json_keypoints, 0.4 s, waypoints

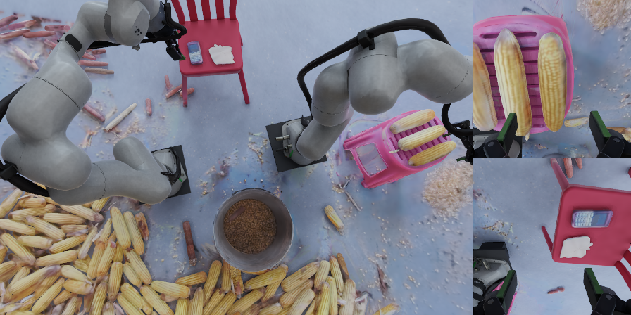R -401 -111 510, 0 26 -97, -100 0 0, 84. L 168 775 427, 0 0 -100, 99 15 0, 91. Camera 220 -47 1388, -20 5 -98, 23 97 0
{"right": {"points": [-401.2, -141.9, 625.8, -348.6, -110.7, 510.1, -453.0, -111.1, 509.7]}, "left": {"points": [167.4, 775.1, 547.0, 222.4, 783.0, 427.1, 112.9, 766.3, 426.8]}}

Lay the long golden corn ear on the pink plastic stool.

{"done": true}
